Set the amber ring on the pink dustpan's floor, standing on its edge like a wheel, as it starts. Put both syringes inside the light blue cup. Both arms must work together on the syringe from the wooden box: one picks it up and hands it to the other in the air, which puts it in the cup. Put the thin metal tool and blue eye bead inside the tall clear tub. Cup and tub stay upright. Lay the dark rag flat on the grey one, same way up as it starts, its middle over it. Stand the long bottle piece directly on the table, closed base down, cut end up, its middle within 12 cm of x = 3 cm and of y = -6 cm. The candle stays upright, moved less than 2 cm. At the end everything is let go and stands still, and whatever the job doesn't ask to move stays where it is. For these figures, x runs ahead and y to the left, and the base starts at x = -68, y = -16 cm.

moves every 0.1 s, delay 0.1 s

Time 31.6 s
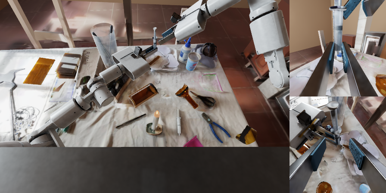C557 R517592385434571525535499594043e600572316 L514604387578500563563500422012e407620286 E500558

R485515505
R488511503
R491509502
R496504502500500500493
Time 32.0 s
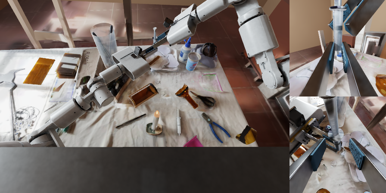C557 R512597387434571525535499594043e597572316 L514604387578500563563500422012e407620286 E500558

R499501501500500500493
R500500500500500500487
R500500500500500500487
R500500500500500500487
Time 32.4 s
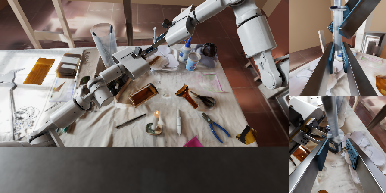C557 R512597387434571525535500594027e596573316 L514604387578500563563500422012e407620286 E500558

R500500500500500500487
R500500500500500500487
R500500500500500500488
R500500500500500500493
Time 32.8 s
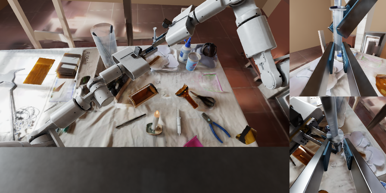C557 R512597387434571525535500594021e596573316 L514604387578500563563500422012e407620286 E500558

R500500500500500500493
R500500500500500500493
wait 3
L500500501500500500523
L500500500500500500523
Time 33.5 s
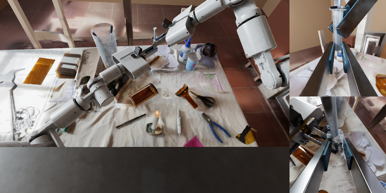C557 R512597387434571525535499594021e596573316 L514604388578500563563500422018e407620286 E500558

L500500500500500500515
hold
hold
hold
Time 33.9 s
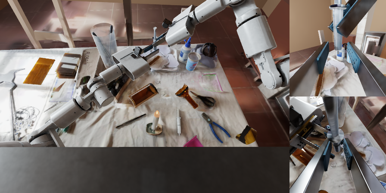C557 R512597387434571525535499594021e597573316 L514604388578500563563500422034e406620286 E500558

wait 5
R512502498500502500490 L487501490499500501500
R525503497500504500490 L475501480
R540512507500513500490 L464515487487494508506
R548517516500522500490 L457524495477489515506
R552521520500525499490 L458525500473487518508
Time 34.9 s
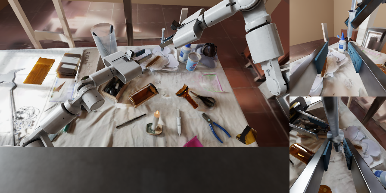C557 R523600388438571534548500588021e605579313 L502608382573515566567495426038e401622283 E500558

R553521522501525499490 L459527504472486518506
R553521522501525499490 L461524504473486518508
R553521521500525500490 L461524504472487519506
R551520520501524500490 L461522505472487518508e513451547
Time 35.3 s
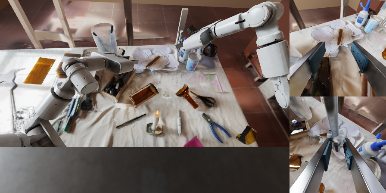C557 R549609399458571557580500560021e616589307 L482622384544565561585490449050e406610297 E500558

R550520520501524499490 L461521504473487518506e513446543
R542516516500520499490 L468519503477489515506
R535513513500516500490 L473515503480490513500
R525510510500512500490 L480509502485493509500
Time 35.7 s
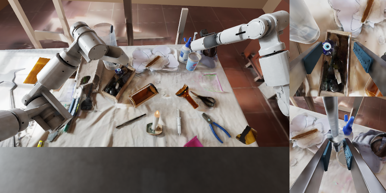C557 R567616406477570567595500532021e619594303 L467632386516591537595497468059e412591312 E500558

R518507507500509500490 L486506501489495507500e504467515
R509503504500504500490 L493503501495497504500e499480509
R503501501 L498498502
hold
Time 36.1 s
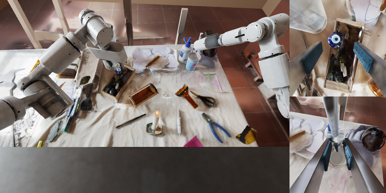C557 R572618408483570569597499525021e619596302 L463633386509595529596499473059e414583316 E500558

hold
R499514501 L497510503502502499500
R497528501 L494520506503503498500
R498537500 L495526507
R499539500 L500526508
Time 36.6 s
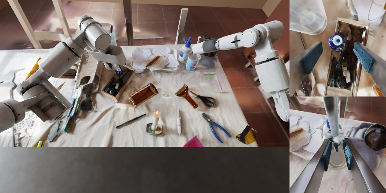C557 R572627408483570569597500525021e619599300 L462640389511594531596498471059e412585315 E500558

R500532499 L501520506e496499501
R500523499 L502514504e494497502
R500511500500500500514 L500506503501500500493
R500503500500500500506 L500501501501500500493
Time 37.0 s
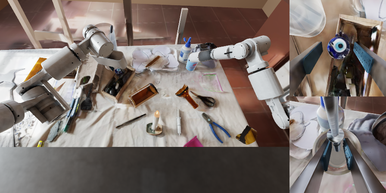C557 R572638408483570569597500525026e619603296 L462646391511594532595499470056e411586315 E500558

L500499501500500500487
L500500500500500500487
L500501499500500500487
L500500500500500500487
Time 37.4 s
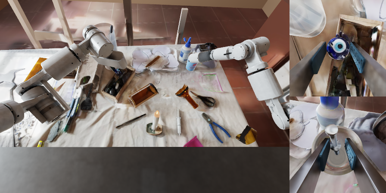C557 R572638408483570569597500525027e618603296 L463646391512594532595498470041e410586315 E500558

L500500500500500500487
L500500500500500500487
L500500500500500500493
L500500500500500500493
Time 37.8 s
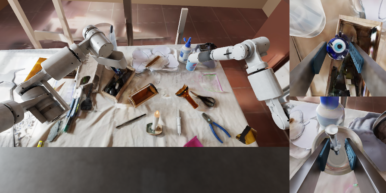C557 R572638408483570569597500525027e618603296 L463646391512594532595498470041e410586315 E500558

L500500500500500500493
hold
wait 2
R500493500e499493500 L500493500e500492500
R500486500e499486500 L500486500e500485500
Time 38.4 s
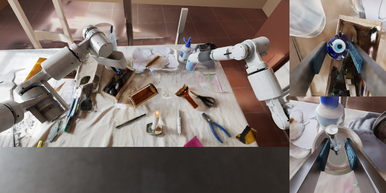C557 R572637408483570569597500525027e618603296 L463645391511594532595499470041e410585315 E500558

R500482501e499481499 L500483500e501481499
R500481500e499479499 L500482500e502479498
R500482500e499481499 L500482500e501481499
R501484500e498481498 L500483500e502481498
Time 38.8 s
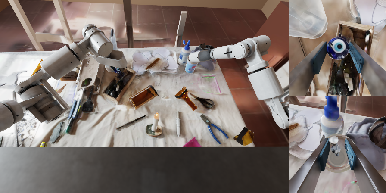C558 R570640408482570569597499526027e618606297 L461649390511594532596499471041e409589314 E500558

R500482499e499478498 L500481500e502479498
R500481500e499480499 L500482500e501480499
R500481500e499481500 L500482500e500481500
R500483500e499481499 L500483500e501481499
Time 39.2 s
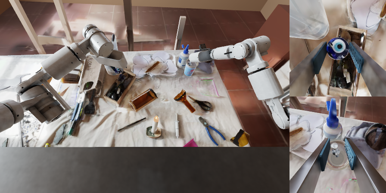C558 R567641407482570569597499526027e615607296 L458649388511594532596499471041e407590312 E500558

R500482500e499479499 L500482500e501479499
R500482500e499481500 L500482499e501480500
R500483500e498480498 L500483500e501481499
R500482500e499478498 L500481500e502479499
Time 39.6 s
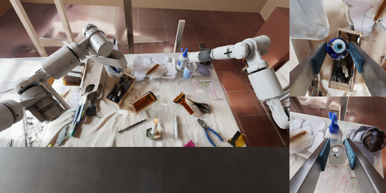C558 R575637407481570569596500526027e624604296 L466646387511594532596498472041e415587311 E500558

R500482500e499480499 L500482500e501480499
R500481500e499482500 L500482500e501481500
R500482500e499481499 L500482500e501481499
R500488500e499485498 L499487500e501485499
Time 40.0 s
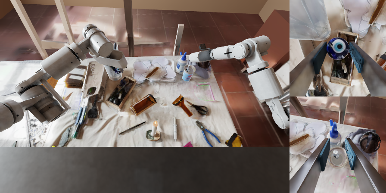C558 R568641411481570569596500527027e617609301 L460650392511594532596499472041e409592315 E500558

R500495500e500494499 L499495500e501494500
Re500498500 Le501498500
Re500499499 Le501498500
Re499499499 Le501498500
Re499499499 Le501498500
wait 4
R495505486495502499500 L502491499503500500490
R491511473490503499500 L504482498506500499490
